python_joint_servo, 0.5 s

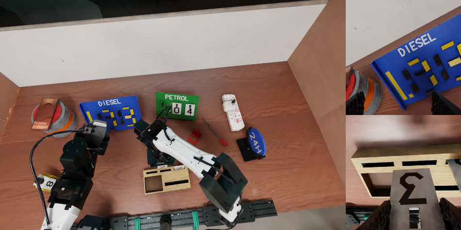R joints 44 109 88 -77 -12 41, 210 -6 112, -24 4 -97, 2 -100 -5, 44. L joints -14 53 42 -12 -15 24, 335 224 259, 92 7 -39, -14 -87 -47, 58. Camera 49 -50 878, 45 -3 -89, -10 -99 -2
right.servo_j([0.768, 1.899, 1.530, -1.344, -0.201, 0.715])
right.gripper.move(0.044)
left.servo_j([-0.243, 0.930, 0.728, -0.206, -0.261, 0.412])
left.gripper.move(0.058)

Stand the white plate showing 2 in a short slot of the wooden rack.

right.servo_j([0.776, 1.923, 1.489, -1.331, -0.185, 0.723])
right.gripper.move(0.033)
left.servo_j([-0.241, 0.932, 0.732, -0.210, -0.258, 0.408])
